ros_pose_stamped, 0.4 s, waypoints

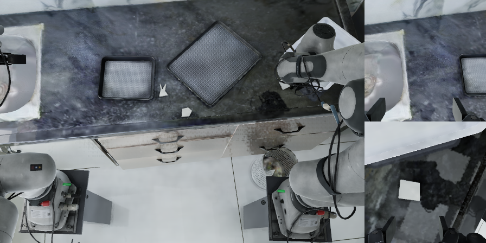R 453 -450 94, -2 0 -100, -87 -49 1, 60. L 349 518 406, 49 -1 -87, -2 -100 0, 89. Camera -148 -22 1326, 32 0 -95, 3 -100 1
right_pose: {position: {x: 0.4533, y: -0.4502, z: 0.0937}, orientation: {x: 0.862, y: -0.507, z: -0.006, w: 0.005}}
right_gripper: {position: 0.0605}
left_pose: {position: {x: 0.3492, y: 0.5176, z: 0.4058}, orientation: {x: 0.968, y: -0.011, z: 0.251, w: 0.003}}
left_gripper: {position: 0.0887}

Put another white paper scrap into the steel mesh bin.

right_pose: {position: {x: 0.4684, y: -0.4378, z: 0.0890}, orientation: {x: 0.862, y: -0.506, z: -0.003, w: 0.002}}
left_gripper: {position: 0.0888}
